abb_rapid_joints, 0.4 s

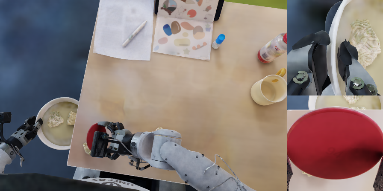R joints -70 -55 27 -114 -66 -25 30, 201 104 97, 1 87 -50, 100 -1 1, 87. L joints 118 -79 -113 -82 45 -40 -22, 227 376 -63, 75 -31 -59, 7 -84 54, 7. Camera 213 -41 920, 17 2 -98, 14 -99 0
T_ROB_R: MoveAbsJ [-70.3,-55.4,27.5,-113.6,-66.4,-25.2,29.6], vmax, fine, tool0;
T_ROB_R: g_MoveTo 87.0;
T_ROB_L: MoveAbsJ [118.2,-79.1,-113.1,-81.7,45.1,-39.6,-21.8], vmax, fine, tool0;
T_ROB_L: g_MoveTo 7.3;

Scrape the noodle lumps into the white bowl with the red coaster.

T_ROB_R: MoveAbsJ [-77.0,-47.9,26.9,-112.6,-73.9,-25.1,18.0], vmax, fine, tool0;
T_ROB_R: g_MoveTo 76.6;
T_ROB_L: MoveAbsJ [122.7,-77.9,-111.9,-82.2,44.8,-40.6,-17.3], vmax, fine, tool0;
T_ROB_L: g_MoveTo 0.0;
